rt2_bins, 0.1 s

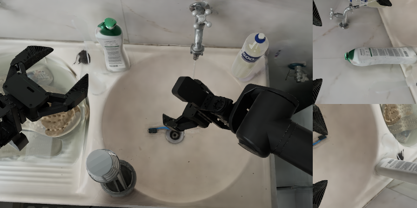R 446 -37 47, 31 53 -79, 88 -46 4, 85. L 474 175 302, 77 -52 -36, 56 83 0, 94. Camera 208 -8 997, 23 1 -97, 4 -100 0

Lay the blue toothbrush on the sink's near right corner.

0 124 121 123 124 130 138 25 128 128 128 128 128 128 0
